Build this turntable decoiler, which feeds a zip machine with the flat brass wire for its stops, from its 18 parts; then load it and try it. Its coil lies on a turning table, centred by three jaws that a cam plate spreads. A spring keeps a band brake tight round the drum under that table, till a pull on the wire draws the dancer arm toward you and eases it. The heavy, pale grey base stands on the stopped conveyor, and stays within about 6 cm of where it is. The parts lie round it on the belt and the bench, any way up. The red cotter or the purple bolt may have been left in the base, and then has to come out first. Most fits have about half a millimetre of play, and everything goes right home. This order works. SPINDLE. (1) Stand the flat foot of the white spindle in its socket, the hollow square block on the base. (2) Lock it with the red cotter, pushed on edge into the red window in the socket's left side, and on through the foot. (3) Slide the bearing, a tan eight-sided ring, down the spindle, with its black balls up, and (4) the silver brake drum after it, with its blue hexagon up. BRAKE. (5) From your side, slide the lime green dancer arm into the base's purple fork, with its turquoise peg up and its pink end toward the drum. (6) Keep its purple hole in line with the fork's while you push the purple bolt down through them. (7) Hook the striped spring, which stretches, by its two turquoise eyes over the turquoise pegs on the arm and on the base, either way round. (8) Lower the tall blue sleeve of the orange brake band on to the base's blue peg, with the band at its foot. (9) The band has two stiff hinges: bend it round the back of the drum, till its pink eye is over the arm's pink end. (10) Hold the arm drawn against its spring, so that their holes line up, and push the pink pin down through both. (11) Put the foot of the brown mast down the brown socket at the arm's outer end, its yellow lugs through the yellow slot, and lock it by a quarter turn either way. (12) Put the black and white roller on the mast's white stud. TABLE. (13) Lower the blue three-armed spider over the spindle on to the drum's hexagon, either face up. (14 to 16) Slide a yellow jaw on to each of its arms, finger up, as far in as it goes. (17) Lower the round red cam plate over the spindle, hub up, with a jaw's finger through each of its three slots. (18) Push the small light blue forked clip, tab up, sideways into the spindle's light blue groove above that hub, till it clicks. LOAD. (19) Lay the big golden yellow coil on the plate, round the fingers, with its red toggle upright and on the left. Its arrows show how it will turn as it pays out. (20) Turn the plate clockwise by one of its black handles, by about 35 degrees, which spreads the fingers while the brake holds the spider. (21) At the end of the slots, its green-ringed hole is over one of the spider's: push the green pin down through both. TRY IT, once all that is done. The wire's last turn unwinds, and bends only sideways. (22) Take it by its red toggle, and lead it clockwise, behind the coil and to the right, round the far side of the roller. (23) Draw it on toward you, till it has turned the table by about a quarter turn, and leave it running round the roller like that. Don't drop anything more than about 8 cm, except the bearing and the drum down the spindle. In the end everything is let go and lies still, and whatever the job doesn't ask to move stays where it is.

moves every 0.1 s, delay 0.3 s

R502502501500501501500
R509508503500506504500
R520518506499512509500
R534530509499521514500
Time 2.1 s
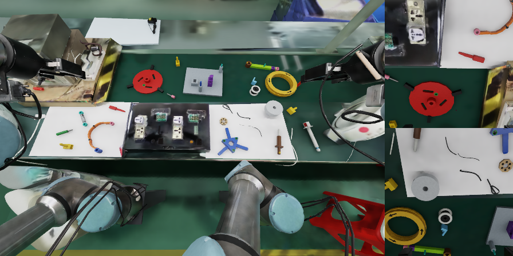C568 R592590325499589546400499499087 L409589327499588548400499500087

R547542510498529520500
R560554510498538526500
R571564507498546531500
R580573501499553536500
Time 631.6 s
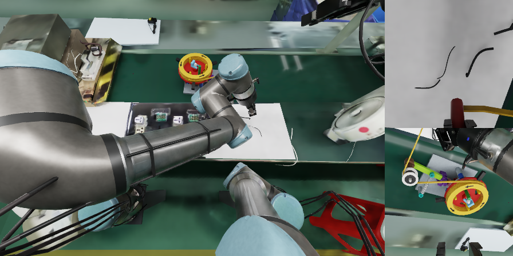C568 R569560344460575553411480460026 L570648332553585505490501600015

L499501494
L499502494
L499502495
L499502496
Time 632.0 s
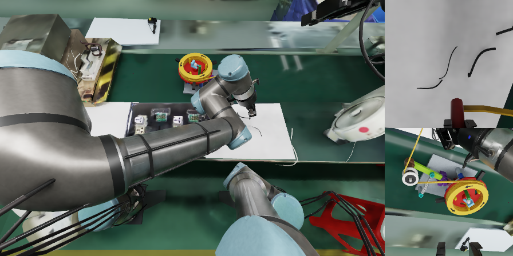C568 R569560344460575553411480460026 L570648331553585504491500600015

L499502497
L499501497
L499501498
L499501498
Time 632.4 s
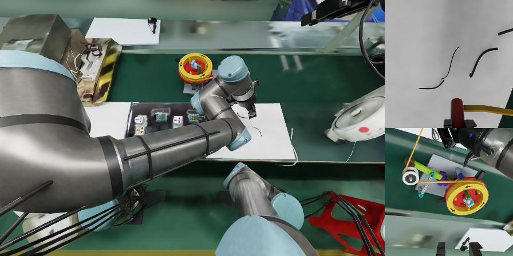C568 R569560344460575553411480460026 L570648330553585504491500600015

hold
hold
hold
hold
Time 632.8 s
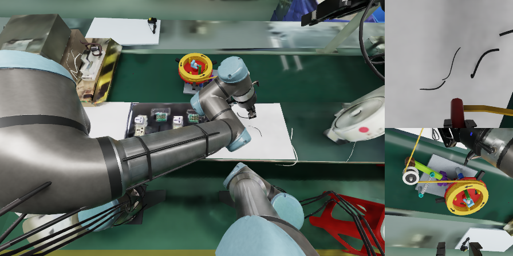C568 R569560344460575553411480460026 L570649329553585504491501600015

hold
L501500507
L502500512
L502500516
L503500519
L502500519
L502501518
L502501517
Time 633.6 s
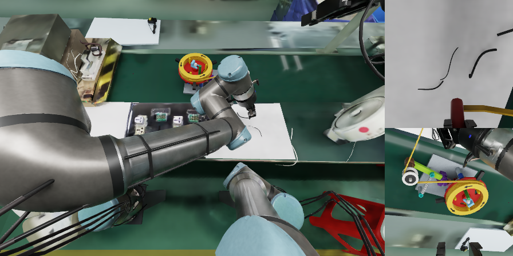C568 R569560344460575553411480460026 L570649331553585504491501600015

L502501516
L502501515
L502501513
L502501512
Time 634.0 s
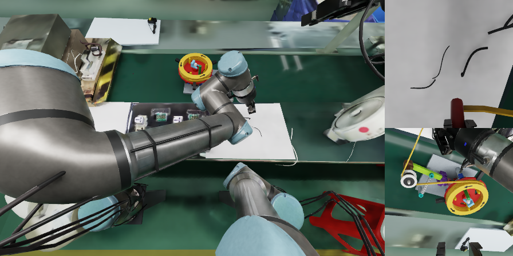C568 R569560344460575553411480460026 L570649335553585504491501600015

L502501511
L501501510
L501501509
L501501509
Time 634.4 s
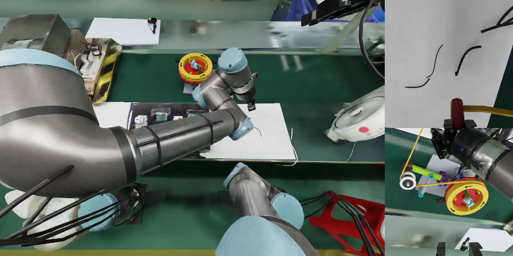C568 R569560344460575553411480460026 L571649338553585504491501600015

L501501508
L501501507
L501501507
L501501506
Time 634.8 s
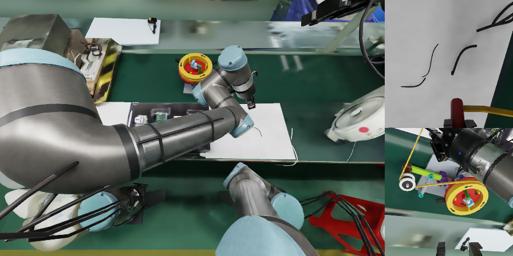C568 R569560344460575553411480460026 L571649340553585504491501600015

L501501506
L501501506
L501501505
L501501505
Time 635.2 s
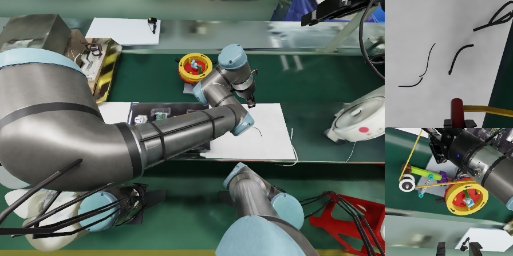C568 R569560344460575553411480460026 L571649341553585504491501600015

L501501505
L501501505
L501501506
L501501506
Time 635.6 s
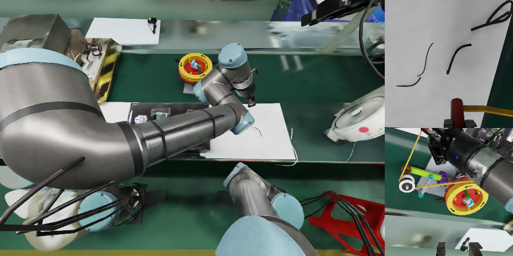C568 R569560344460575553411480460026 L571649342553585504491501600015

L501501505
L500501504
L500501503
L500501502
